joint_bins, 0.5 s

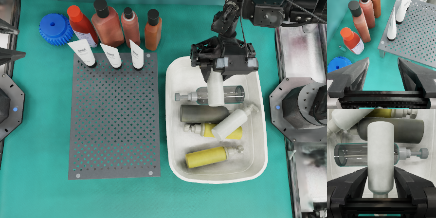R joints -29 3 27 24 76 -129, 69 -179 114, -45 -3 -89, -3 100 -2, 40. L joints 22 -58 47 -1 54 1, 80 261 278, 26 -68 -68, -93 -36 0, 46. Camera -127 -8 691, 18 -5 -98, 0 -100 5

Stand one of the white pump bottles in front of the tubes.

167 121 72 87 139 157 0 128 128 128 128 128 128 181
